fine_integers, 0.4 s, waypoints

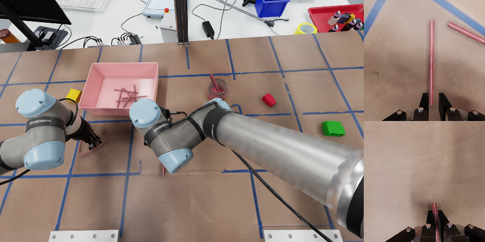R 417 93 19, 0 0 -100, 1 -100 0, 7. L 443 367 44, 0 0 -100, 84 55 -1, 15. Camera 221 -17 704, 41 4 -91, -2 -100 -5
41679,9268,1879,31397,208,-27,654,44326,36655,4379,-14951,-27628,88,1509

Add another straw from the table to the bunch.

41679,9268,1879,31405,208,-23,2154,44326,36648,4379,-14953,-27627,91,1540
